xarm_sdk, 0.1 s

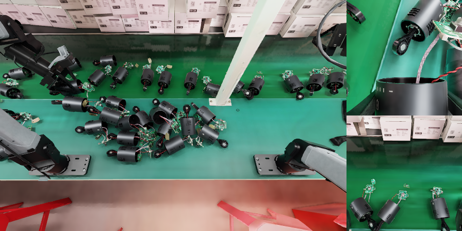R 275 -441 313, 84 0 -54, 1 -100 2, 98. L 280 382 109, -15 -61 -78, -89 -26 37, 55. Camera -84 -5 560, 46 0 -89, 0 -100 0
right.set_servo_cartesian([274.8, -441.4, 312.9, 177.6, -57.1, 2.7])
right.set_gripper_position(850)
left.set_servo_cartesian([279.9, 382.1, 109.2, 154.5, -30.6, -60.2])
left.set_gripper_position(473)

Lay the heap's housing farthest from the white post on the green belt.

right.set_servo_cartesian([274.9, -441.4, 313.0, 177.6, -57.1, 2.7])
left.set_servo_cartesian([276.8, 379.0, 115.1, 153.6, -31.8, -59.5])
left.set_gripper_position(425)
